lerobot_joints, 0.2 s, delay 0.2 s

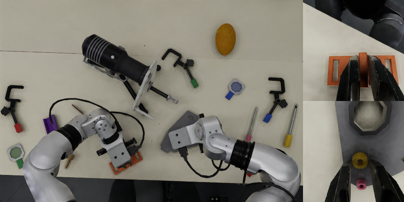R joints -70 -53 78 -19 0 52 68, 246 -123 30, 0 0 -100, 95 30 0, 20. L joints -71 51 -94 21 -27 -43 -74, 161 86 24, -60 -36 -71, -51 86 -1, 10. Camera 144 13 840, 25 1 -97, 3 -100 0
{"right_j1.pos": -70.3, "right_j2.pos": -53.4, "right_j3.pos": 77.6, "right_j4.pos": -19.2, "right_j5.pos": 0.3, "right_j6.pos": 52.4, "right_j7.pos": 67.6, "right_grip.pos": 24, "left_j1.pos": -70.7, "left_j2.pos": 50.5, "left_j3.pos": -94.4, "left_j4.pos": 20.7, "left_j5.pos": -26.9, "left_j6.pos": -42.6, "left_j7.pos": -73.6, "left_grip.pos": 12}

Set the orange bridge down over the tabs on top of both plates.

{"right_j1.pos": -63.9, "right_j2.pos": -64.4, "right_j3.pos": 62.2, "right_j4.pos": -21.6, "right_j5.pos": 13.7, "right_j6.pos": 44.9, "right_j7.pos": 67.6, "right_grip.pos": 0, "left_j1.pos": -70.4, "left_j2.pos": 50.3, "left_j3.pos": -94.7, "left_j4.pos": 20.8, "left_j5.pos": -26.8, "left_j6.pos": -42.4, "left_j7.pos": -73.7, "left_grip.pos": 0}
